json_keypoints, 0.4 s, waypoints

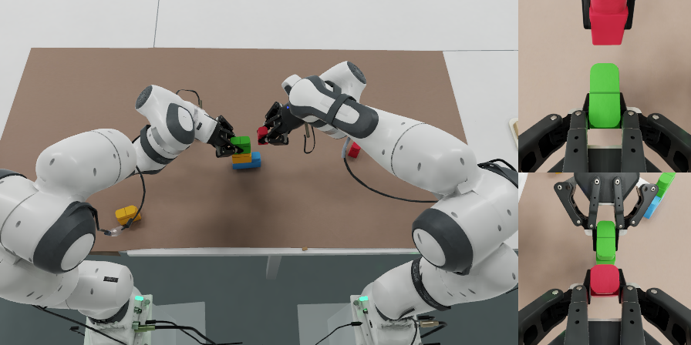R 435 -32 179, -5 64 -77, 100 8 0, 31. L 430 41 126, 4 -65 -76, -100 -8 2, 31. Camera -180 0 1181, 44 -2 -90, -1 -100 2
{"right": {"points": [440.4, -108.6, 271.1, 409.2, -33.9, 178.9, 459.9, -29.9, 178.9]}, "left": {"points": [426.0, 118.6, 217.5, 404.8, 39.0, 126.4, 455.7, 43.1, 125.4]}}

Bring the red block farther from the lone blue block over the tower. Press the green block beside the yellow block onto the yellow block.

{"right": {"points": [439.2, -108.4, 270.9, 424.4, -32.1, 178.9, 444.4, -30.8, 179.0]}, "left": {"points": [424.9, 115.4, 200.3, 420.4, 37.4, 108.7, 440.4, 38.9, 108.6]}}
